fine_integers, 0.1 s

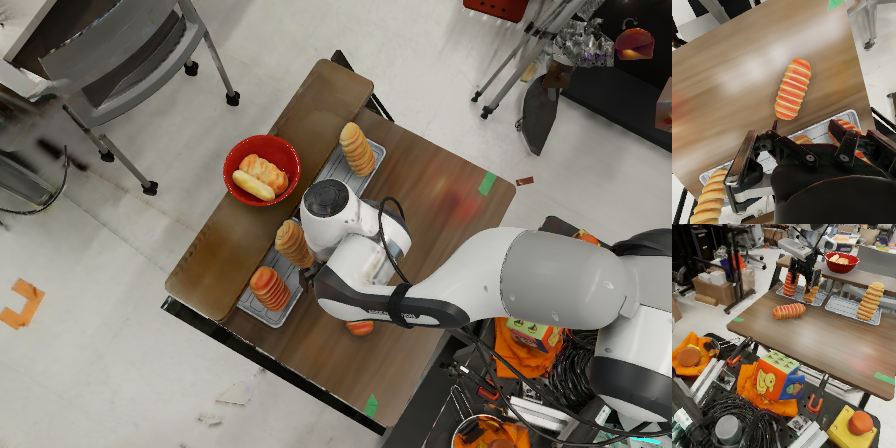R 662 139 107, -11 9 -99, 34 94 4, 88. Camera 524 336 1204, 17 -25 -95, -82 -57 0
66169,13940,10677,-5196,-29739,-990,8800

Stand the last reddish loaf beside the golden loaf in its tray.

63805,14404,8813,-7264,-27658,-1561,8800
